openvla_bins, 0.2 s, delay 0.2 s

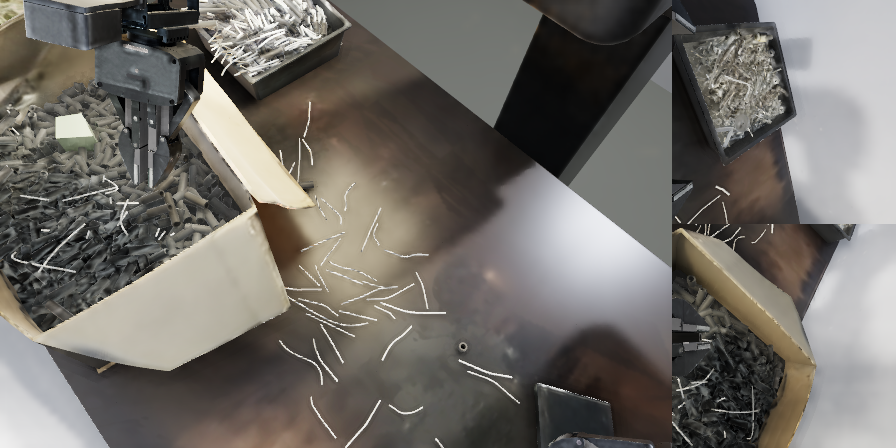R -184 -56 513, -17 88 44, -96 -25 12, 9. L 176 263 402, -73 59 35, -43 -79 43, 107. Camera 620, 0 -46 -89

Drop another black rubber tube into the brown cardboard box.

123 134 139 131 130 130 0 128 128 128 128 128 128 255
